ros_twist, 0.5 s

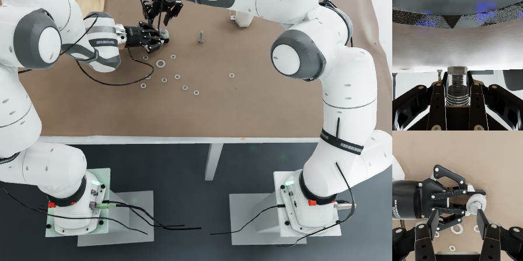R 551 125 105, -10 29 -95, 38 -87 -31, 57. L 558 110 21, 32 -85 -41, 94 34 3, 31. Camera -219 6 985, 37 -2 -93, 0 -100 2

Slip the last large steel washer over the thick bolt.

right_twist: {linear: {x: -0.122, y: 0.016, z: -0.029}, angular: {x: -0.36, y: -0.17, z: 0.31}}
right_gripper: {position: 0.058}
left_twist: {linear: {x: 0.001, y: -0.001, z: 0.001}, angular: {x: 0.00, y: 0.01, z: -0.40}}
left_gripper: {position: 0.000}
